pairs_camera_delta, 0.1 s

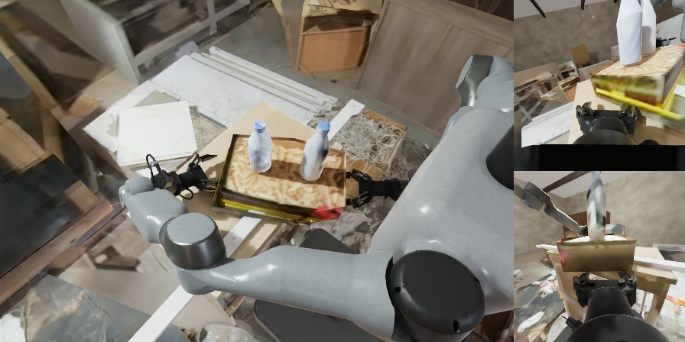R 248 55 924, -95 0 30, 17 -82 54, 89. L -115 -14 953, 72 -30 62, 54 81 -24, 89. Camera 802, 0 -55 -83

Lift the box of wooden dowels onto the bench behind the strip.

R: position x=-3 y=-2 z=-3 rotation rx=-0.1 ry=+0.0 rz=+0.0 | L: position x=+2 y=-4 z=-2 rotation rx=-0.1 ry=+0.2 rz=+0.0
